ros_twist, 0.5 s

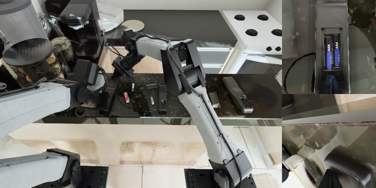R 440 162 25, -7 70 -71, -32 -69 -65, 0. L 266 182 53, 49 -6 -87, -14 -99 -1, 0. Camera -84 8 550, 62 3 -78, 3 -100 -1

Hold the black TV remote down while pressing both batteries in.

right_twist: {linear: {x: 0.000, y: 0.000, z: 0.000}, angular: {x: 0.00, y: 0.00, z: 0.00}}
right_gripper: {position: 0.000}
left_twist: {linear: {x: -0.001, y: -0.004, z: -0.001}, angular: {x: 0.00, y: 0.01, z: 0.00}}
left_gripper: {position: 0.000}
